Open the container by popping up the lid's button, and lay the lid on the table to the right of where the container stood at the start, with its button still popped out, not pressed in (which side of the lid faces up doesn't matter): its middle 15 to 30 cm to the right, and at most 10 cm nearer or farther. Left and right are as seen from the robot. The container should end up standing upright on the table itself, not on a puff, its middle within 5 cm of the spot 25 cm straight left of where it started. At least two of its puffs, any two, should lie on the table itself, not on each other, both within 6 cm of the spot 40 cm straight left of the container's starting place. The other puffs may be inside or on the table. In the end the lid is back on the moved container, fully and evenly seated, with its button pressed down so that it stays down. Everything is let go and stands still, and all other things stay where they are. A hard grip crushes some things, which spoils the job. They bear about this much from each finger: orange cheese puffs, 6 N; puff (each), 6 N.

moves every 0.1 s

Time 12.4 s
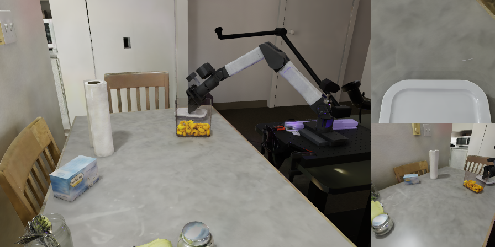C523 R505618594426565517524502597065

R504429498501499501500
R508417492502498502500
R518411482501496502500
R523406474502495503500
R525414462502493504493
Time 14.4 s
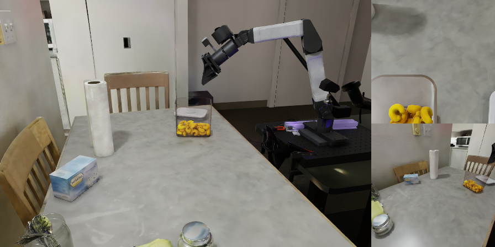C523 R519573554421562502504502600028

R501495503
R499500503
R499503502
R499503501
R498502500
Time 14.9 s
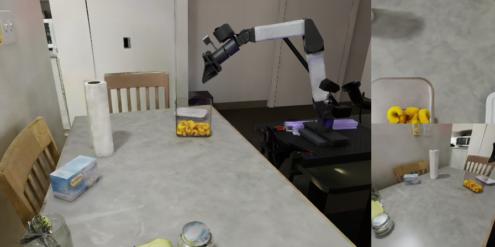C523 R519571555420560503505502600028

R499502500
hold
R499502500
hold
R499502500
R500502500
R490510501
R481518501
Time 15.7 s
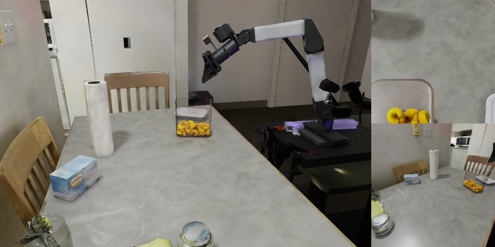C523 R518572555420560503505502600028

R468531503
R458540502
R462540503
R469535500
R478529497501499503500
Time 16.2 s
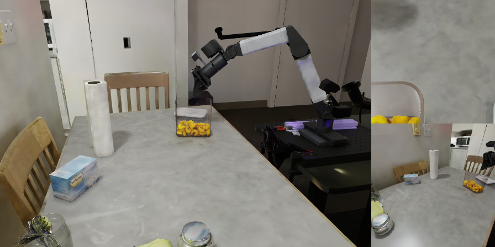C523 R509588558423564503506502600028

R483528496501499504500
R488533495
R492539494
R493530494
R494519494
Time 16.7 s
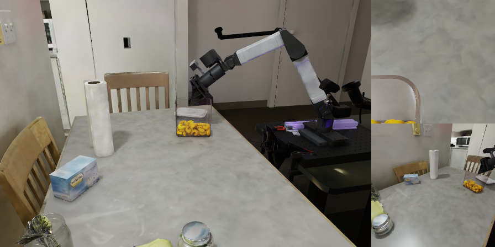C523 R506598558421561504506501600028

R494508494
R494505494
R496506494
R498507493
R499508494
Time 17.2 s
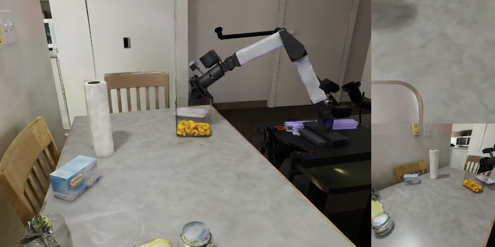C523 R505598558420560504505501600028

R499508496
R500507499
R501504501
hold
R501498501
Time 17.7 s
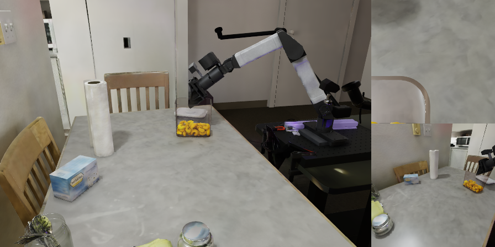C523 R505600557421561503505502600028

R500498501
R500498501
R501498501
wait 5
R500499501500500500471
R500499500500500500471
R500498500500500500484
hold
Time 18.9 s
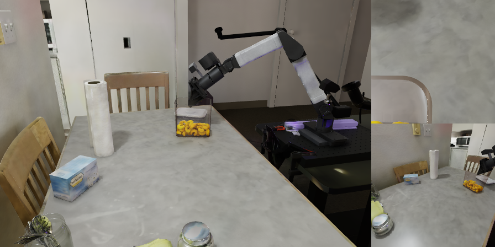C523 R505600556421561502505503600002

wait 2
R500492501
R500485501
R500474501
R500464502
R498459502
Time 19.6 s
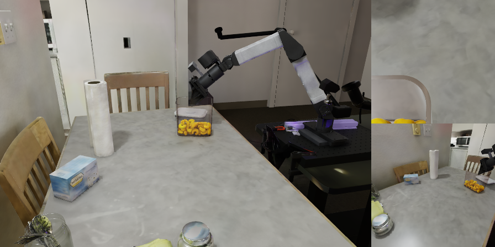C523 R506599557424564503506502600002

R495457501501499505499
R492459499500499507498
R489461498500499509498
R487462498500499510498
R486462499500499511498
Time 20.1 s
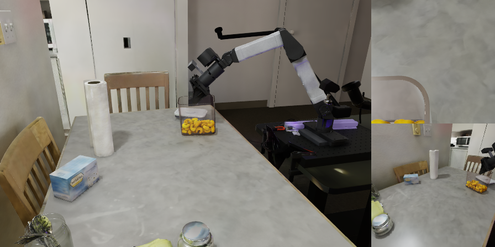C523 R509598557428569504507501600002

R485462499500499512498
R484461499500498512498
R485463498500498512498
R487468498500498510498
R492476497500499508498
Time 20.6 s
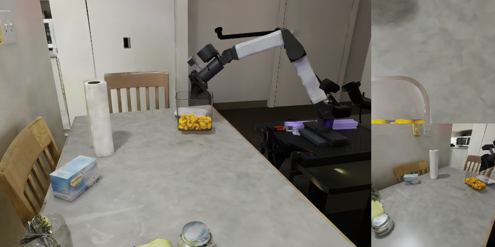C523 R506592557424565504506501600002

R495483498500499506498
R497489499500500504498
R498495500
hold
R501505500
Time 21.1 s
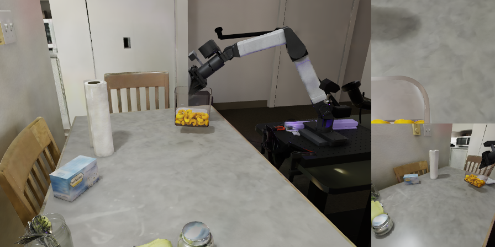C523 R504587557420560503505501600002

R501505500
R502505500
R502505501
R502505501
R501505501
R501505500
R501505500
R502504497501499499498
R502502494503498499498
R502498484507494499498
R502493474511490499498
R503486462516486500498
R505480455520483501498
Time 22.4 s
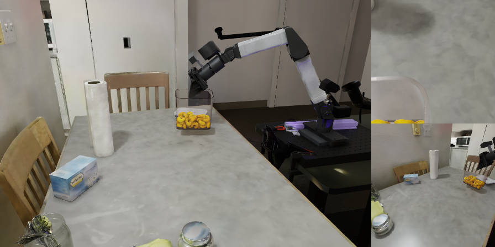C523 R504587549421561501496493600002

R506478453523482501498
R506479455524482502498
R506485458525483502498
R507491460526484503498
R506495460527485504498
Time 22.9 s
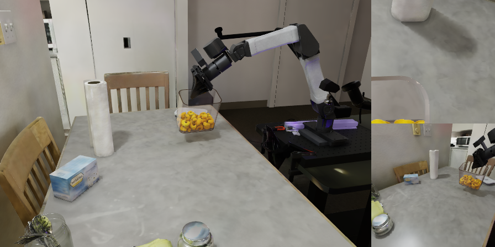C523 R506581529419559495473472592002

R504494459528485506498
R502490458528485508498
R500486458528485510498
R499484459528486512498
R500484461528487513498
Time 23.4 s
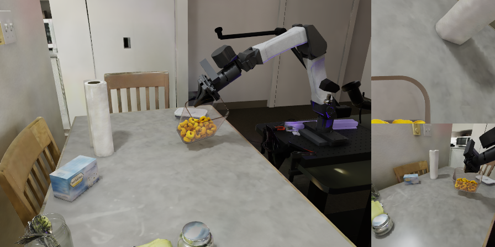C523 R509583507418557491455447572002

R501487462529489514498
R503490462529490515498
R504493462530491516498
R504495462530492517498
R503499463531493517498
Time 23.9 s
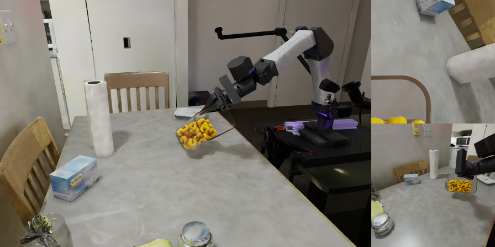C523 R513582484412546487453423542002

R502503464531494518498
R503514466532496517498
R505525468534498515498
R507532473535501514498
R508532476534503514498
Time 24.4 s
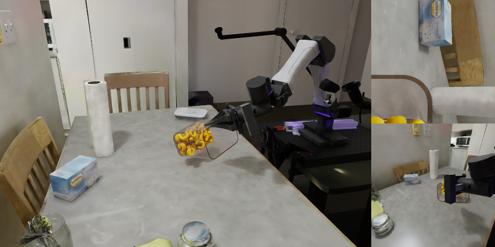C523 R516586467407534486464408516002

R507524482532505514498
R506517488529506513498
R504507495526508510498
R502502500523510508498
R500499501521511506498
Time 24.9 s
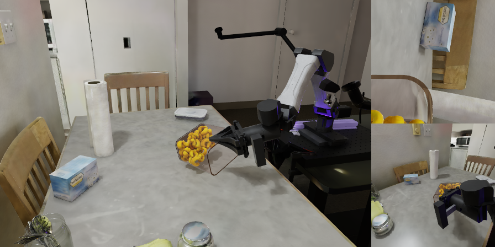C523 R519594457403525494476403492002

R498498500520511505498
R500500498520510503498
R502504497521510501498
R503508497522510500498
R503511497523510499498
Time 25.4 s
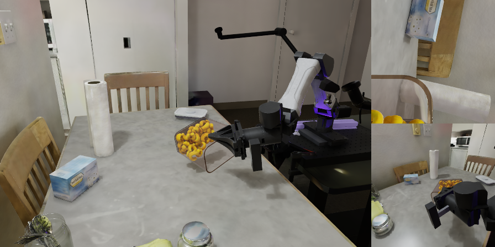C523 R519589454402518503481403485002

R504514497524510497498
R504515498524510497498
R504515498525510496498
R505516498526510495498
R505517497526510495498
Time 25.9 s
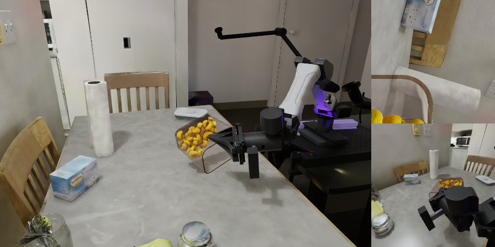C523 R519589451402515511483404477002

R506518497526510495498
R506519497527510494498
R507519496527510494498
R506518497526510493498
R506518499524509493498
